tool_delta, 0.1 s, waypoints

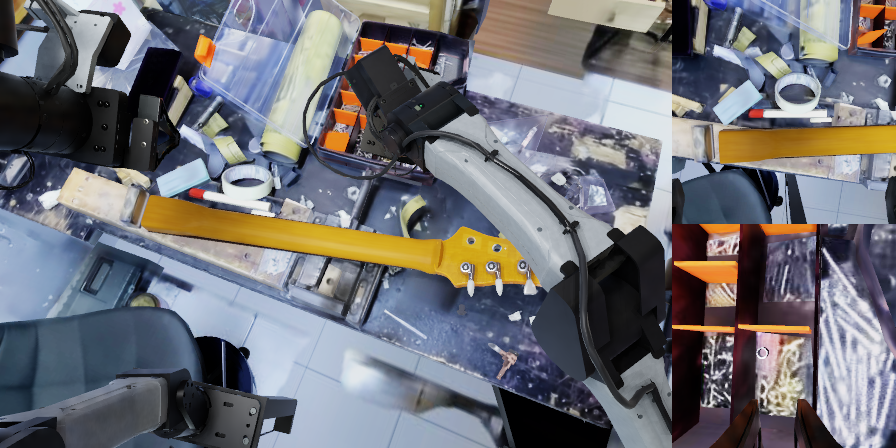R 29 652 384, -4 88 48, 95 18 -24, 19. L -262 408 267, 11 89 43, 97 -1 -23, 98. Camera 721, -9 93 35, 100 10 0

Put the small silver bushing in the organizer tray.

R454520411499516498507 L500500500500500500501
